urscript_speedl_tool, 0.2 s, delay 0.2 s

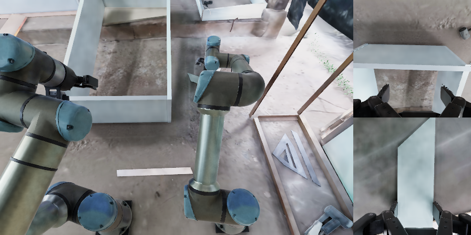R 203 929 904, 2 100 0, 48 -1 88, 62. L -339 509 472, -1 86 50, -100 0 -3, 88. Camera 936, 0 83 56, 100 0 0

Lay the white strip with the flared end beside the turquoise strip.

speedl(in_tool([-0.010, -0.035, -0.130, 0.00, 0.00, 0.00]), a=5) # right
rq_move(191) # right
speedl(in_tool([0.000, 0.000, 0.000, 0.00, 0.00, 0.00]), a=5) # left
rq_move(0) # left
